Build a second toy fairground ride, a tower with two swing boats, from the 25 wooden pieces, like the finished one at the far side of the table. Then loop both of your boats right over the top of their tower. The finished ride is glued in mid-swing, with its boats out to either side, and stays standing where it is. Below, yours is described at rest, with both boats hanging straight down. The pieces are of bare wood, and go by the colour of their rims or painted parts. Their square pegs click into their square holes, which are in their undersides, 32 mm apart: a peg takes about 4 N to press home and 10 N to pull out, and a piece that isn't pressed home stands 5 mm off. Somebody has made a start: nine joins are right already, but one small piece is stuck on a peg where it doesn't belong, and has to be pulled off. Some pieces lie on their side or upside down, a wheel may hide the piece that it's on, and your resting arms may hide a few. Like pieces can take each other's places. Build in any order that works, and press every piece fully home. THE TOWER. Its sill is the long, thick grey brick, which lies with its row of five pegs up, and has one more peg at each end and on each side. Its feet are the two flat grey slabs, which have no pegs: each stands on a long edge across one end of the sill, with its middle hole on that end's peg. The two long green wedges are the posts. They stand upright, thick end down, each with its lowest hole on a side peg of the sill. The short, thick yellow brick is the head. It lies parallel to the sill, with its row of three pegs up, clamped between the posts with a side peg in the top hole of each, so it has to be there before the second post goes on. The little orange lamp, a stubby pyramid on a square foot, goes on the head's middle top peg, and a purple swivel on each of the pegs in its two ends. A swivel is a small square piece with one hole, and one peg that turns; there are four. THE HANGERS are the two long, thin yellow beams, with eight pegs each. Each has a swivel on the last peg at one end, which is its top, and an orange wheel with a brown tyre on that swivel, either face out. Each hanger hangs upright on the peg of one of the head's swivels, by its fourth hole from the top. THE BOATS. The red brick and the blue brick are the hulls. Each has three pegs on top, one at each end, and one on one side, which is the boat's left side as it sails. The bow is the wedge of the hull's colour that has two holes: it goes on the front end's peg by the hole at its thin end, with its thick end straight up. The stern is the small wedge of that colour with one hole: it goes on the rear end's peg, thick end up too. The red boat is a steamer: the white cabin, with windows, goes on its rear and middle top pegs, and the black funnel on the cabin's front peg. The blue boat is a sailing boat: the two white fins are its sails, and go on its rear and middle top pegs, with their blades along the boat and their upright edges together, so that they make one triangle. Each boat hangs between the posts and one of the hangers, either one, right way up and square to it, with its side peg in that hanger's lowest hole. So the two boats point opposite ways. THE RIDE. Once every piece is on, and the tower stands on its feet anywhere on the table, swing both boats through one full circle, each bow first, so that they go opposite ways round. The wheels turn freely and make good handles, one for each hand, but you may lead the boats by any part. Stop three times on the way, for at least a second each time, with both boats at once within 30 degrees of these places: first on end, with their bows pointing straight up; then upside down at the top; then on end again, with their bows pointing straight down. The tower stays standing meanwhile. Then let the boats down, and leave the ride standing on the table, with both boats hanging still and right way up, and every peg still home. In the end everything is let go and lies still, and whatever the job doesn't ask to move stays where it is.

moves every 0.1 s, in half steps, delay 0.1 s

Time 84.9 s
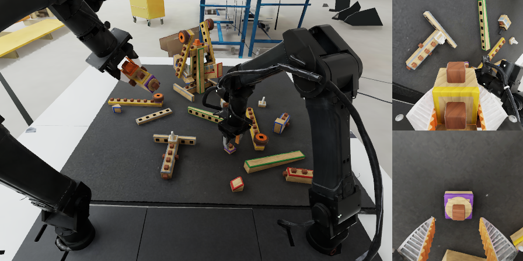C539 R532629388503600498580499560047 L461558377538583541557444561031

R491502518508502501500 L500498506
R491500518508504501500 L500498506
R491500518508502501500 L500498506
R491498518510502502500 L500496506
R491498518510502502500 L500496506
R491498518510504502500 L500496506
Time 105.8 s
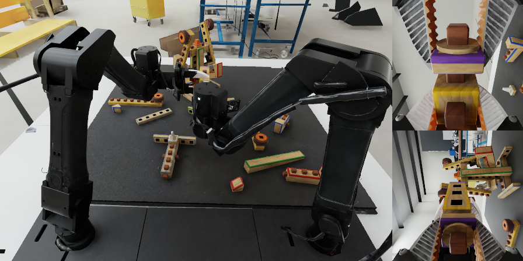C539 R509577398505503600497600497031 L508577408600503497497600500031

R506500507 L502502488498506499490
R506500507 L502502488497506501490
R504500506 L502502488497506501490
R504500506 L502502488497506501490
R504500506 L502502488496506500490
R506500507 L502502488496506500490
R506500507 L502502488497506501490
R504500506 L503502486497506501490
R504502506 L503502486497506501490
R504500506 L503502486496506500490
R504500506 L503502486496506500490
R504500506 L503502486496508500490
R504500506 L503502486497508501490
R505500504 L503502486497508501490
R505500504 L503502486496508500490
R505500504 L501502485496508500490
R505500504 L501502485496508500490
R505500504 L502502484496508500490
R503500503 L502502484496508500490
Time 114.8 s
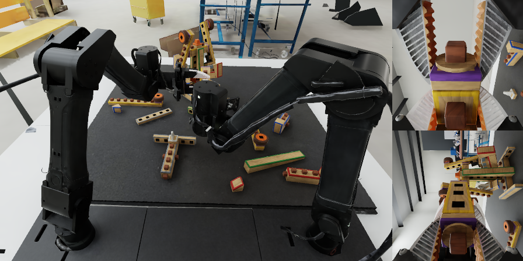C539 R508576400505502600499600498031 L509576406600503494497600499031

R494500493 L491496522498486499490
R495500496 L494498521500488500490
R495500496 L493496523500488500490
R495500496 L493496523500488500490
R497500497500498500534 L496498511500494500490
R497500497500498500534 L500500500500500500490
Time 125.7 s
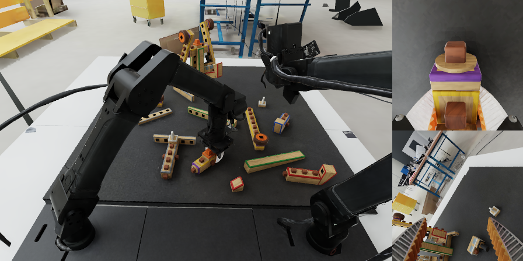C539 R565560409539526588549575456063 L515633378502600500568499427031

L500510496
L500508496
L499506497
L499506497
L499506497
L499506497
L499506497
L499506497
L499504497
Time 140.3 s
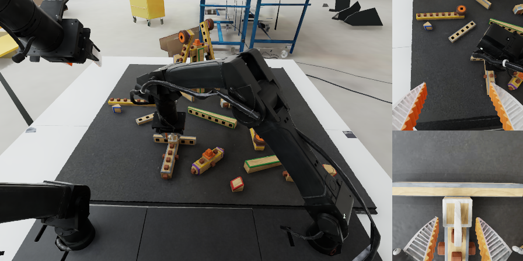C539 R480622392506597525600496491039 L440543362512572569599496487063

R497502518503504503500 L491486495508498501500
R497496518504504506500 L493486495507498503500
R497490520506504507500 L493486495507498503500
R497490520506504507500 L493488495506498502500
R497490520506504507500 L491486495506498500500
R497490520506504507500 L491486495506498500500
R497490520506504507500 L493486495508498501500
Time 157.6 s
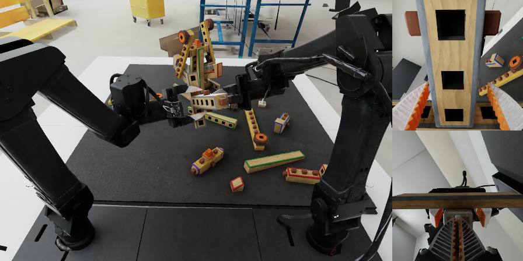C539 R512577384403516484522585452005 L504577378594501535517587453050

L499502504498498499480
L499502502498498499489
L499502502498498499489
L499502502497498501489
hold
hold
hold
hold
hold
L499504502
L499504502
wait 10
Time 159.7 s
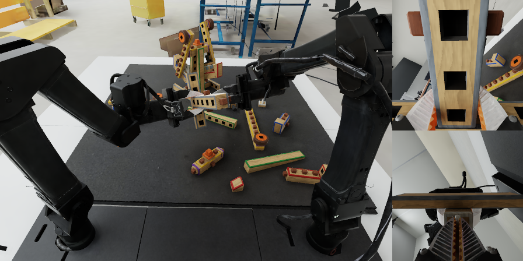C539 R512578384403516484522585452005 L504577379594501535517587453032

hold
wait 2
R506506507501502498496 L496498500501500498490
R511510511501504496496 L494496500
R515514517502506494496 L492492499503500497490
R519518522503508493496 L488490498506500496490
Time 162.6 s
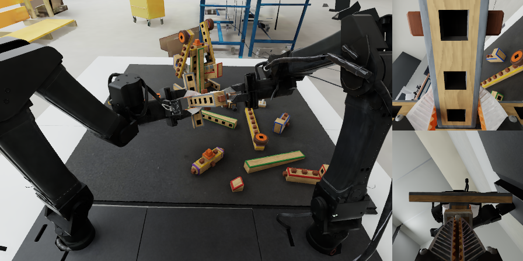C539 R518578388402516492518585450005 L502577380592502539519585451032

R501494509511500498496 L488496493
R499496508511500498496 L488492491506502496490
R498498510510502495496 L490488492508502497490
R500498511510502495496 L491488490508504497490
R500500511510502495496 L491488490508504497490
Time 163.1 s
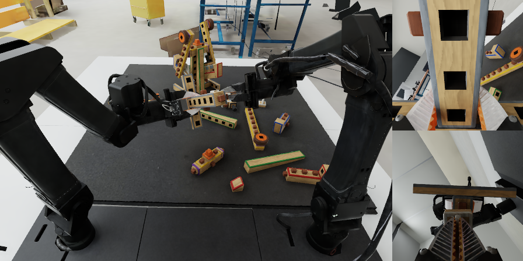C539 R518577388402515491517586451005 L501579381591504541519584449032

R500504511508502495496 L492484488510504495490
R499506513508502495496 L492482488510504495490
R499506513508502495496 L492482488510504495490
R499506513508502495496 L492482488510506495490
R499506513508502495496 L492480486511506494490
R499506513508502495496 L492480486513506494490
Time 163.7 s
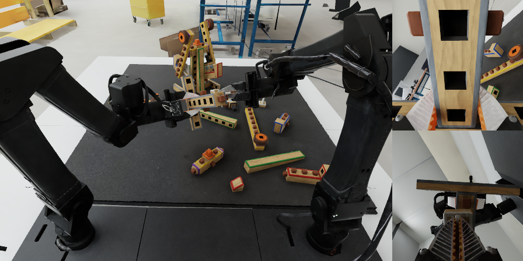C539 R518576388401515492517586452005 L501580381591505542519584449032

R499506513508502495496 L494480487513506494490
R499508513508502495496 L494480487513506494490
R500508511507502494496 L494480487513506494490
R501508509504502495496 L494480487513506494490
R502508507502502494496 L494480487513506494490
R502508507502502494496 L494478487513506494490
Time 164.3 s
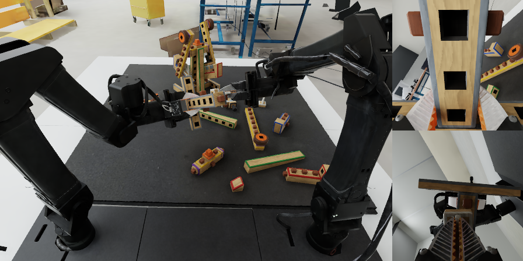C539 R518576388401515492517587454005 L500580382590505542519583448032

R502508507502502494496 L499474487513506494490
R500508506502502494496 L502472488513506494490
R500508506502502494496 L502472490513506494490
R500508506502502494496 L502474490513506494490
R502508507502502494496 L502474490513506494490
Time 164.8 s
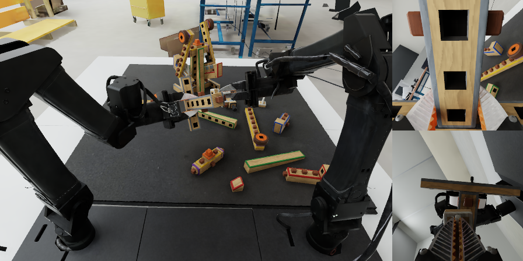C539 R518576388401515492517587454005 L499580381590505542519583448032

R502508507500502494496 L502476490513506494490
R500508506500502494496 L502476490511506494490
R500508506502502494496 L502478490510506495490
R500508506502502494496 L503478493510504495490
R500508504502502494496 L503478493510504495490
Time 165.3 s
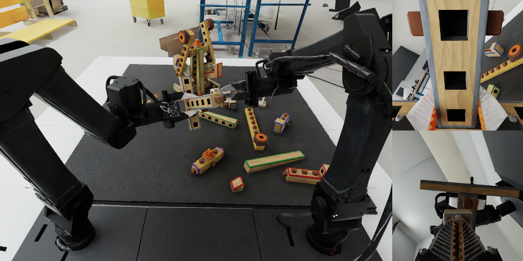C539 R518576388401515492517587454005 L500580381591504542520584449032

R512514530505508481496 L501478492510504495490
R522520555510516468496 L501478492510504495490
R533524577513520456496 L503478493510504495490
R544540581509524448496 L503478493510504495490
R553552578504526446496 L503478493510504495490
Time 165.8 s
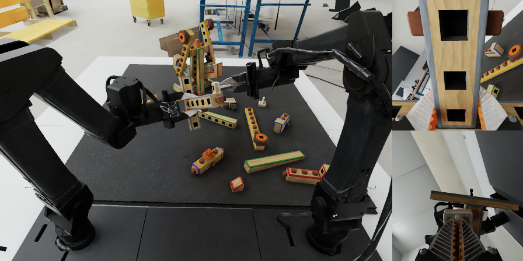C539 R520573396403526500524589462005 L500580381591504542519584449032

R559562574501526442496 L503478493510504495490
R568564569499524442496 L501478492510504495490
R575564567500524440496 L501480492510504495490
R583566564498522439496 L503484493508504497490
R588570560496522438496 L502490494505504498490
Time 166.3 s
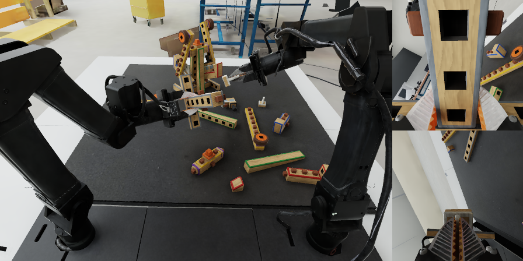C539 R530575410416551518543583464005 L500578381591502542520585451032

R568566539493516452496 L502492494
R573570534492514454496 L502492494
R579572535491514451496 L501492496
R570564535493512457496 L501492496
R579568535492512454496 L501492496
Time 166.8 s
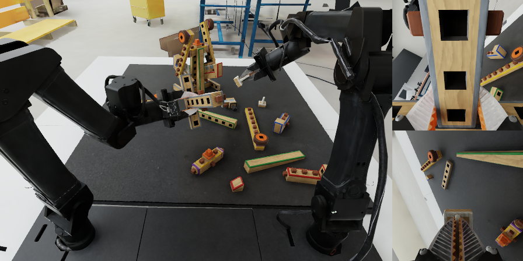C539 R541579419433569527558571460005 L500578381591502541520585451032

R584572532491512451496 L501492496
R580568531491512456496 L501492496
R588574527489512455496 L501492496
R592576527488512453496 L501494498
R588572527489510455496 L501496498
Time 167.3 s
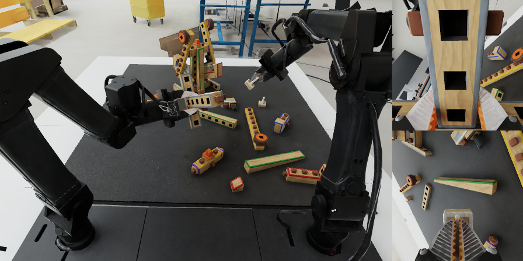C539 R553585425451581531568558455005 L500578380591501540520585452032

R593576525488510453496
R599580521484510451496
R595576520486508454496
R601578517484508451496
R605580512483508450496
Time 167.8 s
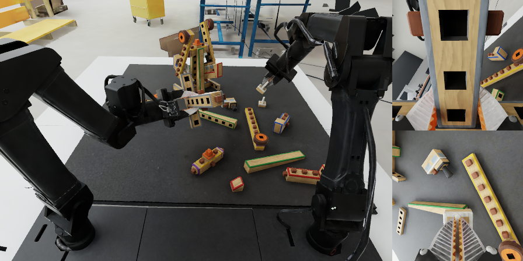C539 R566592431471590532576542450005 L500577380592501540520585452032

R599576510482508452496
R604576508480508452496
R604574503480508452496
R601570500480508452496
R579560494481506461496
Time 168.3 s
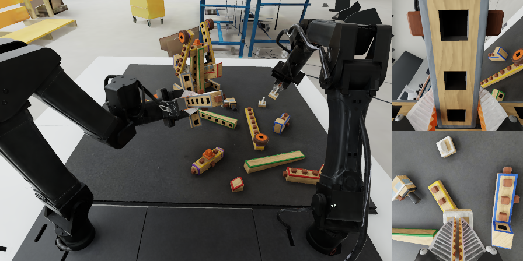C539 R580600435492595529580523444005 L500577380592501540520585452032

R567560492482504468496
R557560490483504472496
R555562491485504473496
R552564492484504475496
R549562491485502477496
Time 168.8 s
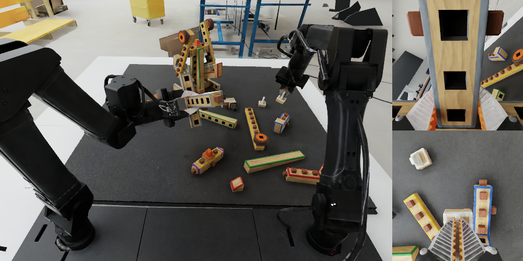C539 R587605435504597526580512442005 L500577380592501540520585452032

R546562492487502478496
R545560494487502478496
R543562493486502480496
R541562492486502480496
R540560492488502482496
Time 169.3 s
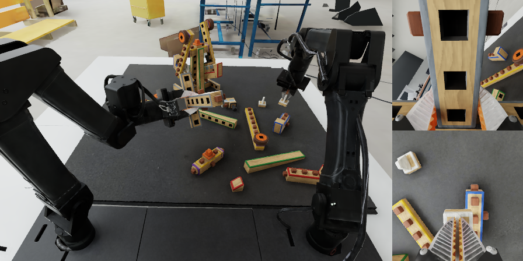C539 R590608435509597524580507441005 L500577380592501540520585452032

R537552493489502483496
R533550491489502485496
R530548490487502484496
R528550489487502484496
R528550489486502486496
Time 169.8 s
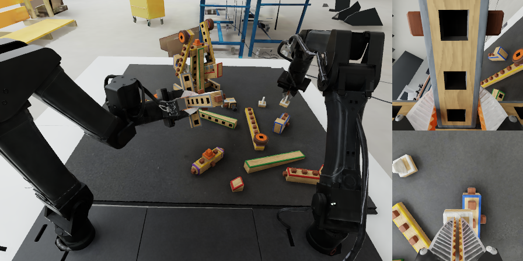C539 R592609436511597524580506441005 L500577380592501540520585452032

R528548489488500487496
R528546489488500487496
R525544490488500487496
R526544489488502487496
R528544489488502487496
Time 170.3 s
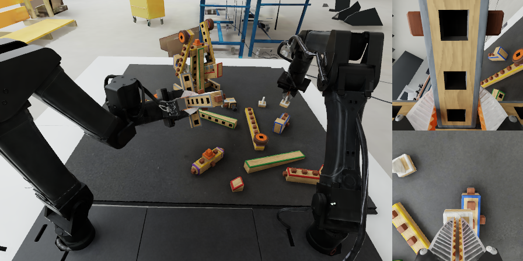C539 R592610436511597524580505441005 L500577380592501540520585452032

R526544489488502487496
R526544489488502487496
R528544489488502487496
R528544489488502487496
R525544490488502487496
R525544490488502487496
R528544489488502487496
R527544491488502487496
R525544490488502487496
R526544489488502487496
R528544489488502487496
R526544489488502487496
R526544489488502487496
R526544489488502487496
R526544489488502487496
R526544489488502487496
R523540490490502488496
R518530492493500491496
R512512496496500494496
R510500502
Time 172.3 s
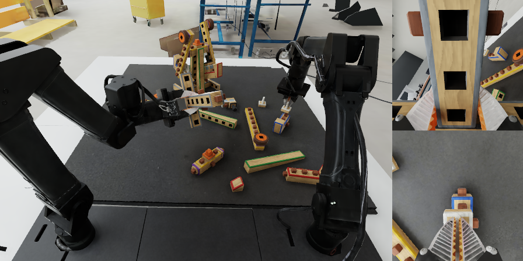C539 R594615434515597519580499440005 L500577380592501540520585452032

R508500501
R506500502
R506498502
R506498502
R506498502
R509502505504500495496
R510508506509500493496
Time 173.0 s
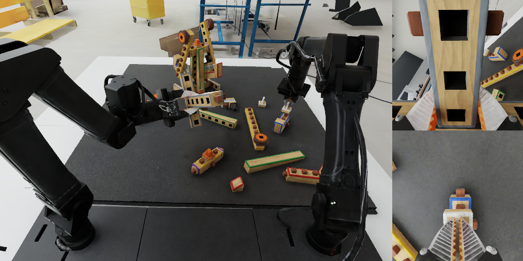C539 R595616434515597518580499440005 L500577380592501540520585452032

R511510504509500493496
R510500506509500493496
R510488512511500494496
R507492505508500497496
R504496500
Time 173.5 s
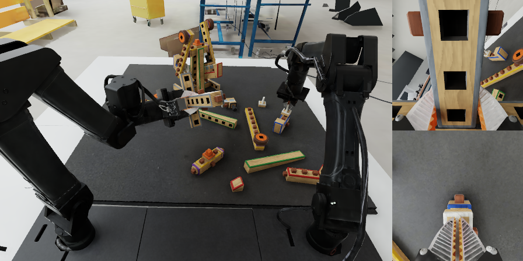C539 R595619435518596521580498440005 L500577380592501540520585452032

R504496500
R504496500
R503496499
R503496497
R503496497
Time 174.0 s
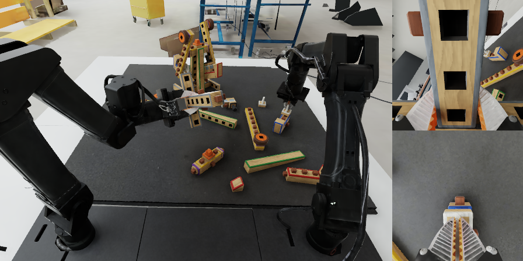C539 R596619435518596522580499440005 L500577380592501540520585452032

R503496497
R503496497
R503496497
R503496497
R503496497
R503496497
R503496497
R503496497
R503496497
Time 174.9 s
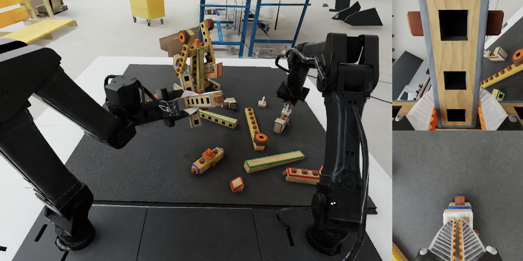C539 R596619435518596523580499441005 L500577380592501540520585452032

R503496497
R503496497
R503496497
R503496497
R503496497
